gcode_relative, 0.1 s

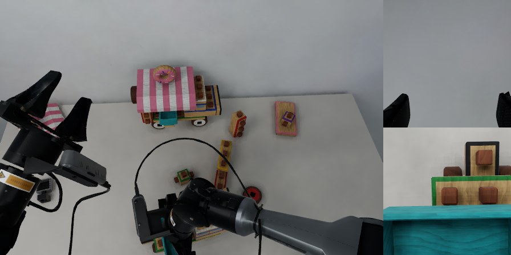R 160 55 110, -5 24 -97, 98 21 1, 95. L 307 189 455, 89 -41 20, 7 -31 -95, 65. Camera 14 15 800, 54 -3 -84, -5 -100 0

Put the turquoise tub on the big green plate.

T1 G91 G1 X-0.1 Y0.3 Z0.9 A0.0 B0.0 C0.0 S54.6
T2 G91 G1 X0.0 Y0.0 Z0.0 A0.0 B0.0 C0.0 S66.0
